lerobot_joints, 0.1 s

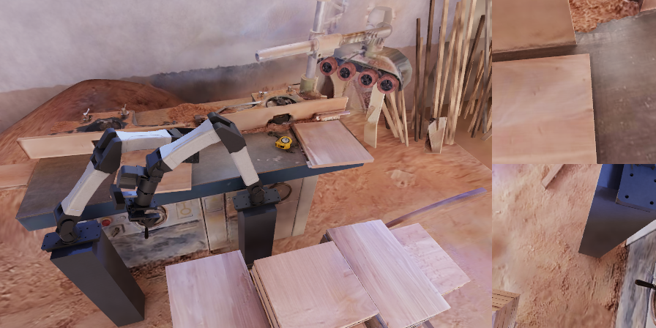R joints 97 107 84 -38 -3 -9, -51 66 103, -11 48 -87, 96 27 3, 74. L joints -68 139 118 -49 -42 -50, 272 -92 46, 72 1 -70, -13 -98 -14, 73. Camera -708 -130 927, 70 -18 -69, -25 -97 0
{"right_j1.pos": 96.8, "right_j2.pos": 106.9, "right_j3.pos": 84.2, "right_j4.pos": -37.7, "right_j5.pos": -2.9, "right_j6.pos": -8.7, "right_grip.pos": 100, "left_j1.pos": -68.5, "left_j2.pos": 139.1, "left_j3.pos": 118.2, "left_j4.pos": -49.0, "left_j5.pos": -41.8, "left_j6.pos": -50.1, "left_grip.pos": 99}

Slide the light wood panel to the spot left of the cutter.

{"right_j1.pos": 96.8, "right_j2.pos": 106.9, "right_j3.pos": 84.2, "right_j4.pos": -37.7, "right_j5.pos": -2.9, "right_j6.pos": -8.7, "right_grip.pos": 98, "left_j1.pos": -68.4, "left_j2.pos": 138.6, "left_j3.pos": 117.7, "left_j4.pos": -48.5, "left_j5.pos": -41.8, "left_j6.pos": -49.8, "left_grip.pos": 99}
